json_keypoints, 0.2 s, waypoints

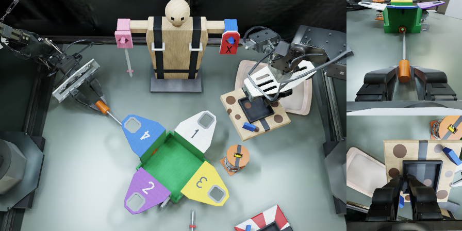R 144 -195 161, 0 -1 -100, -39 92 -1, 6. L 192 236 24, -62 -70 -35, -75 66 1, 21. Camera -176 27 808, 40 0 -92, 2 -100 0
{"right": {"points": [144.5, -192.9, 280.6, 149.3, -206.4, 160.8, 139.4, -182.8, 160.5]}, "left": {"points": [266.4, 320.0, 66.2, 176.6, 249.2, 24.6, 207.0, 222.5, 24.0]}}

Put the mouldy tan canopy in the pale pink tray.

{"right": {"points": [167.5, -225.3, 273.9, 171.2, -234.6, 153.8, 165.6, -215.4, 153.9]}, "left": {"points": [266.4, 320.0, 66.2, 184.3, 242.5, 24.3, 199.4, 229.3, 24.1]}}
